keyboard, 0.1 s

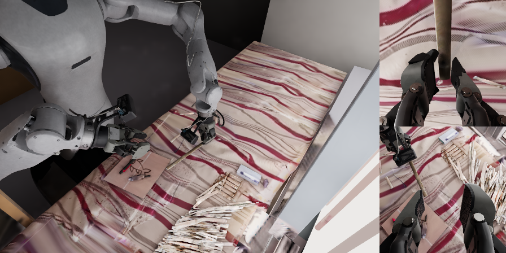R -125 544 437, 82 51 25, 27 3 -96, 45. L 69 807 664, 3 99 -13, -65 11 75, 15. Camera 859, 0 74 68, 100 0 0

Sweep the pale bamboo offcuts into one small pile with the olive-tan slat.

L> d7 w17 e2 x15
